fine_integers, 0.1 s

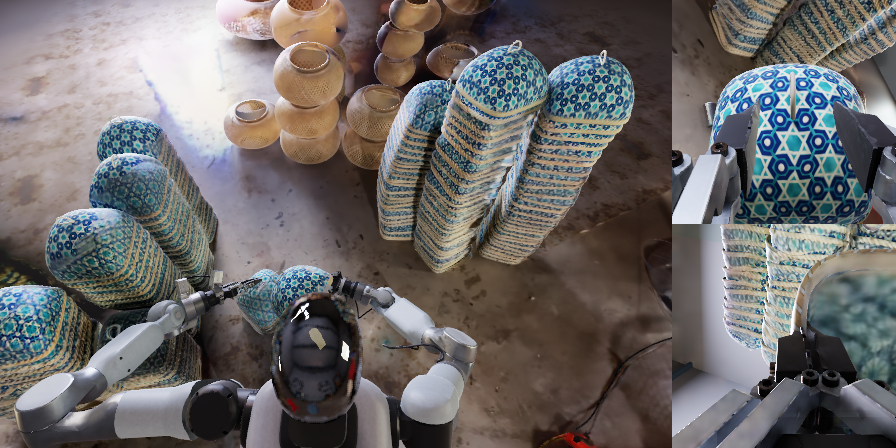R 528 97 317, 33 94 -2, -93 33 -14, 2. L 423 261 468, 57 -76 -31, -36 -58 73, 43. Camera -92 -34 1604, 55 3 -83, 5 -100 0
52798,9662,31659,-10457,12854,8442,184,42284,26113,46765,19972,-471,8978,4337

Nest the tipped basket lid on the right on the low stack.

52799,9662,31657,-10462,12855,8443,18,43822,24098,45687,19889,-399,8899,3444
